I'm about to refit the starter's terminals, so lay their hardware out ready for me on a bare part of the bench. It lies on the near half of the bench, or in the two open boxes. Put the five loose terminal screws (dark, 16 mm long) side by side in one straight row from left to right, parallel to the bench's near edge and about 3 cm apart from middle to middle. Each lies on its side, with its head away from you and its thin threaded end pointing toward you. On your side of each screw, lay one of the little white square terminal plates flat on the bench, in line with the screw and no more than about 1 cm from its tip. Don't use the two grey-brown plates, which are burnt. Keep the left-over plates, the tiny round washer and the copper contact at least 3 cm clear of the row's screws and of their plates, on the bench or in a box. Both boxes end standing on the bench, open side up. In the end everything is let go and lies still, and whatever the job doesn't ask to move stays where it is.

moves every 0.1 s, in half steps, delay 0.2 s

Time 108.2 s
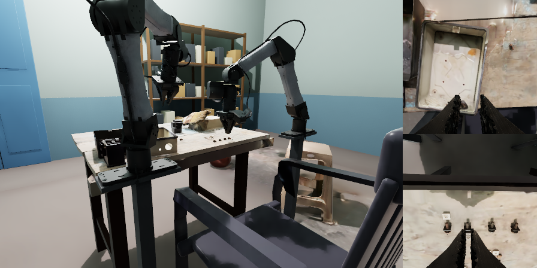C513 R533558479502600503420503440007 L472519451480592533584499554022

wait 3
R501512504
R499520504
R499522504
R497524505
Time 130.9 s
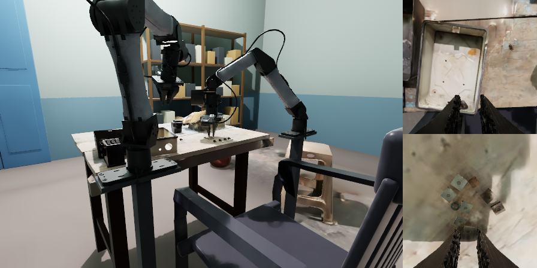C513 R516566498504600499403504525019 L472519451480592533584499554022

R501502502500502500480
R500502500500502500480
R500502500500500500492
R500502500500500500492
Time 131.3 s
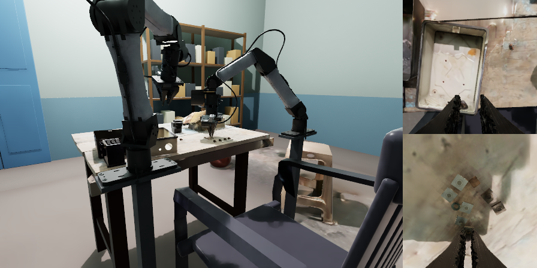C513 R516566498504600499403504526008 L472519451480592533584499554022

R501502502500500500492
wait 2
R500488500
R500474500
R499450498
R501424497
R501416470500514500492
R505418444500526500492
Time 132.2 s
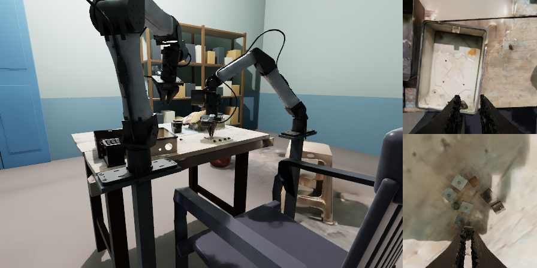C513 R516565498504600498403504526008 L472519451480592533584499554022

R511432448501524497492
R512442433499530498492
R510450432500538500492
R509456443500536500492
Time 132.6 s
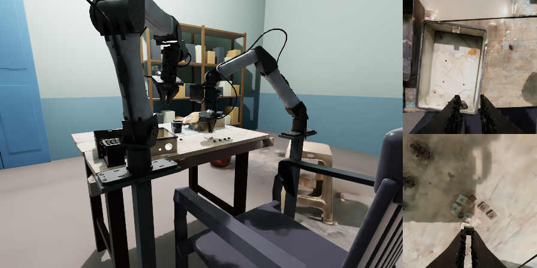C513 R515560489504600498406505535008 L472519451480592533584499554022

R508460432500538500492
R506464427500542500492
R505468437500538500492
R507478441499536498492
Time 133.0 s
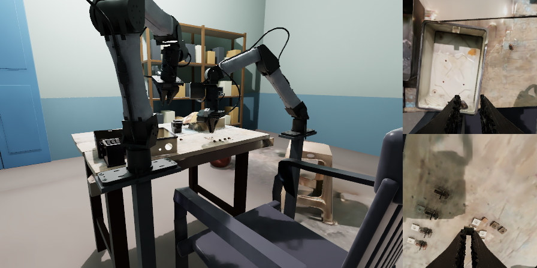C513 R516558480503600498413504549008 L472519451480592533584499554022

R509488449500534494492
R508490453500532494492
R508488458501528496492
R509484470501520496492
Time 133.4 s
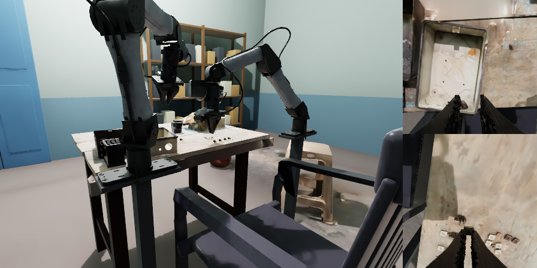C513 R515557470502600497422504562008 L472519451480592533584499554022

R507490483501514497492
R506496492501510497492
R506502494501506497492
R506508492
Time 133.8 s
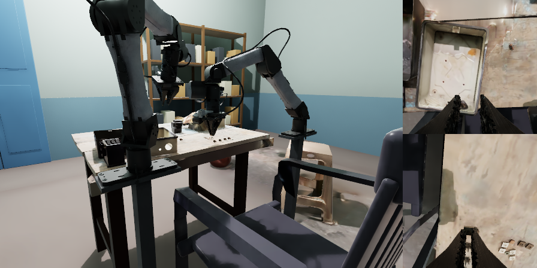C513 R516557465502600497428504570008 L472519451480592533584499554022

R506512492499502498492
R506516492
R504514492
R499506492
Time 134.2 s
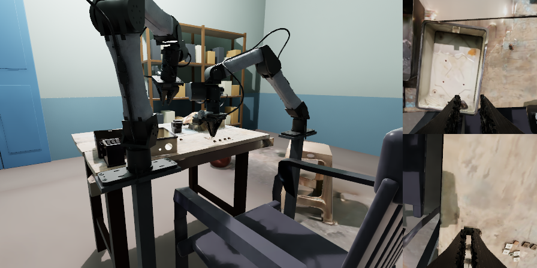C513 R517559465503600497430505571008 L472519451480592533584499554022

R497502490
R498500492
R500498494
R500498494
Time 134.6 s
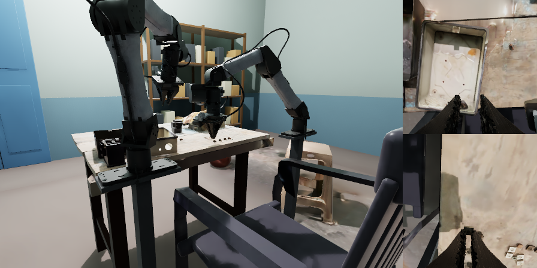C513 R517560465503600497430504571008 L472519451480592533584499554022

R500498494
R500498494
R499498496
hold
hold
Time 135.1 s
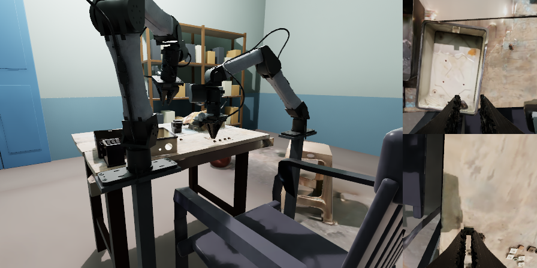C513 R517560464503600497430504571008 L472519451480592533584499554022

hold
R497506503
R495514506
R495514506
R498518507500502500492
R500522506
R502524508
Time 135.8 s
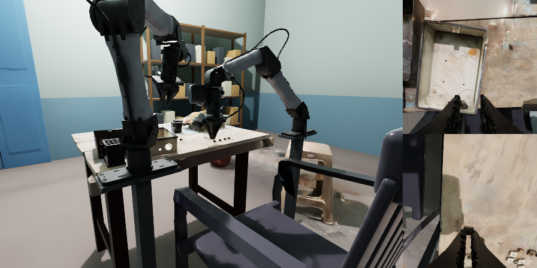C513 R516561464502600497430504571008 L472519451480592533584499554022

R501526508
R501524508
R500520506
R500514506
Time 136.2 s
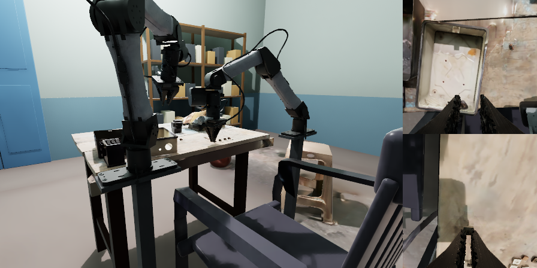C513 R516564464503600497430504571008 L472519451480592533584499554022

R502510506
R502506506
R502506506
R504506507
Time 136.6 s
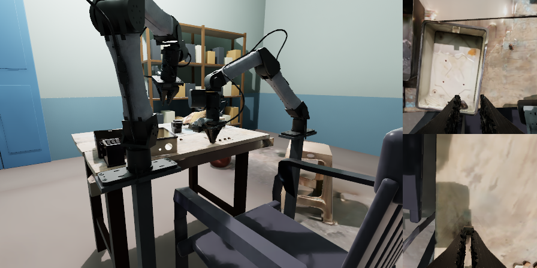C513 R516565464502600497430504571008 L472519451480592533584499554022

R504506507
R504506505
R501502504
R499500504
R499500504
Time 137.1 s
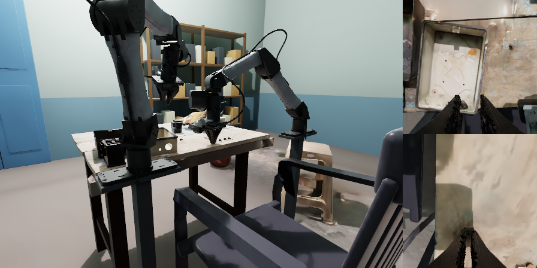C513 R516566464503600497430504571008 L472519451480592533584499554022

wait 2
R499496503500500500514
R499494503500500500513
R499484503500500500510
R502474499
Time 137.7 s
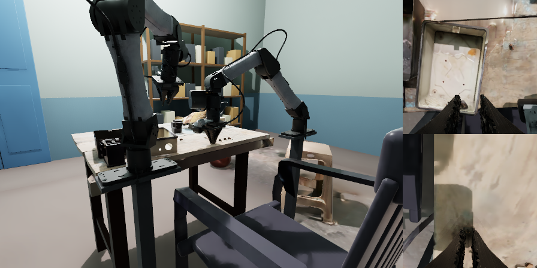C513 R516566465503600497430504571020 L472519451480592533584499554022

R502452499
R502428499
R502418527500496500500
R504418553500492500500
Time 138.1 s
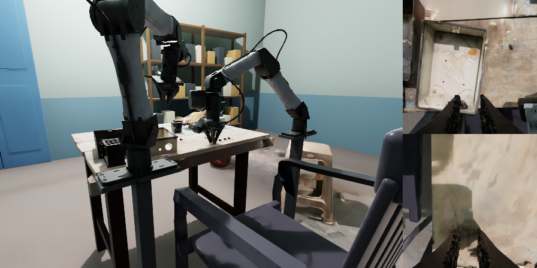C513 R516565465503600497430504571020 L472519451480592533584499554022

R511434582501486497500
R511436593501482502500
R514442586499478503500
R517454574501476502500
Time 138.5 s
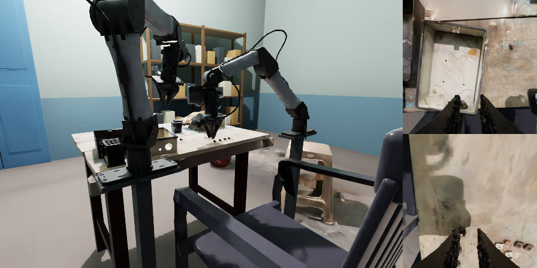C513 R515560475504600497430505571020 L472519451480592533584499554022

R512462559499476504500
R511468547499476504500
R506466538500478506500
R497462530499482511500
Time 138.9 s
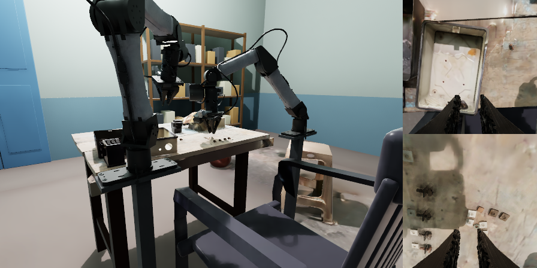C513 R518560487508600498426507567020 L472519451480592533584499554022

R492466521499484511500
R492468513499488511500
R490474509499490511500
R494478506499490511500
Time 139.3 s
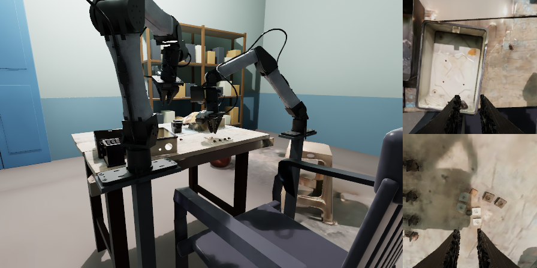C513 R518561492508600498423508563020 L472519451480592533584499554022

R494480508499490511500
R492480509499492511500
R489472506499492511500
R489466504499494511500
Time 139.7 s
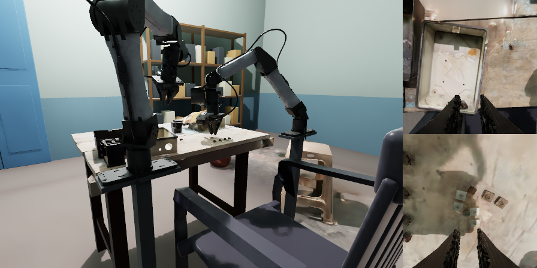C513 R519563493508600498422508562020 L472519451480592533584499554022

R490466501499494511500
R490466501501494510500
R492464501501494508500
R492464501501494508500
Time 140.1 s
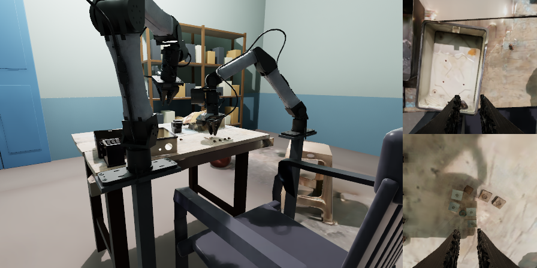C513 R518564493507600498422507562020 L472519451480592533584499554022

R494466500501496508500
R494472500500496506500
R498484501
hold
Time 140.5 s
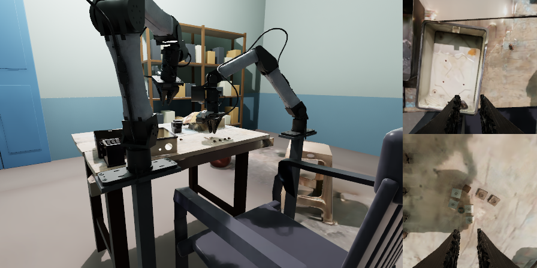C513 R517560493504600497420505560020 L472519451480592533584499554022

hold
hold
R501514497499498498500
R501522496499494498500
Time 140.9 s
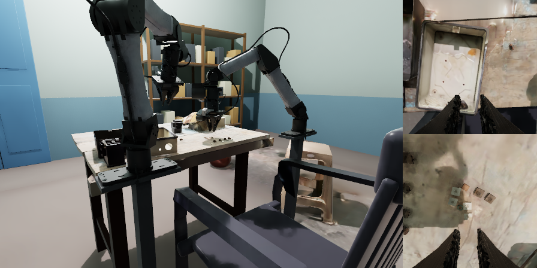C513 R517559493503600497419504559020 L472519451480592533584499554022

R501524496499494498500
R501532496501494497500
R501538496
R502544493499496498500
R502546493
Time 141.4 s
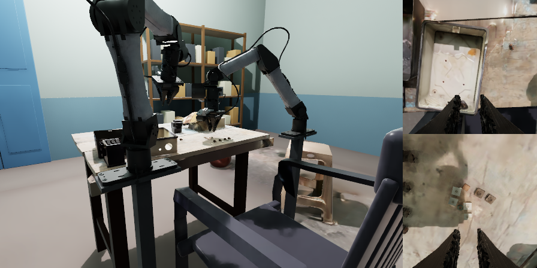C513 R517559493503600497418504557020 L472519451480592533584499554022

R502546493
R499546492
R502546493
R502544493
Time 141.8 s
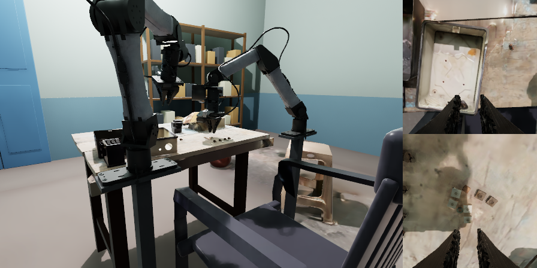C513 R517561494502600497418503557020 L472519451480592533584499554022

R502540493
R504540492
R504540492500498494500
R505540494500498494500
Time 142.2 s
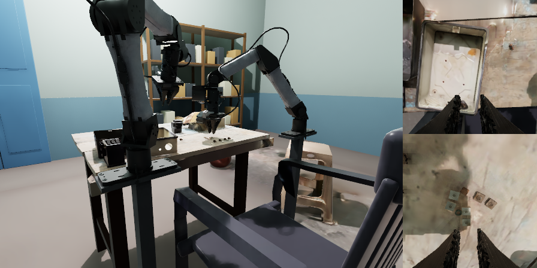C513 R516562494501600497418502557020 L472519451480592533584499554022

R505534496500498494500
R505522496
R501508497
hold
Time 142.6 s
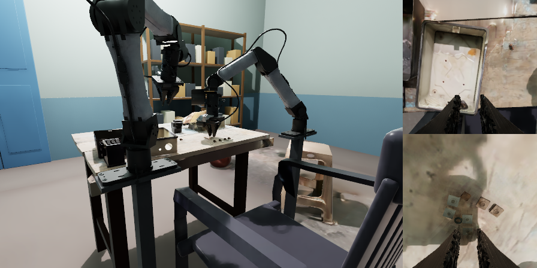C513 R517566494504600498418504556020 L472519451480592533584499554022

hold
R499502496500498500480
R499502496500498500480
R501502497500500500493
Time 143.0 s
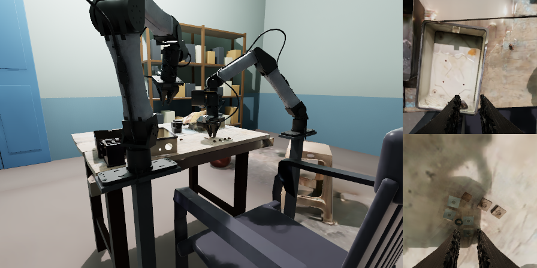C513 R517566494504600498418505556014 L472519451480592533584499554022

R501502497500500500493
R501502497500500500493
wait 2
R501488497
R501474497
R501448497
R501424497
R503416489500486500493
R503414482499474503493
R511430474500460500493
